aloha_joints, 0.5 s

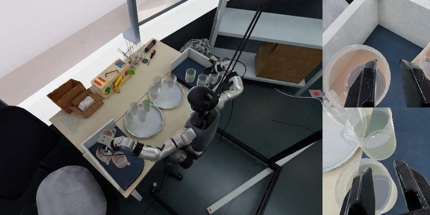R joints 36 -78 -55 17 48 29 69, 212 -390 173, 73 31 -61, 37 -93 -2, 23. L joints -44 81 -3 31 -77 60 15, 338 444 169, 68 40 -61, 50 -87 -1, 21. Camera -148 498 1164, 34 -39 -85, -76 -65 0
[-0.773, 1.414, -0.056, 0.543, -1.337, 1.039, 0.270, 0.27, 0.621, -1.362, -0.964, 0.304, 0.841, 0.503, 1.212, 0.29]

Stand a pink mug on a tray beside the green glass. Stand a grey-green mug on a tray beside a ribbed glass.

[-0.878, 1.343, -0.185, 0.691, -1.208, 1.006, 0.161, 0.26, 0.552, -1.352, -0.797, 0.285, 0.840, 0.463, 1.126, 0.30]
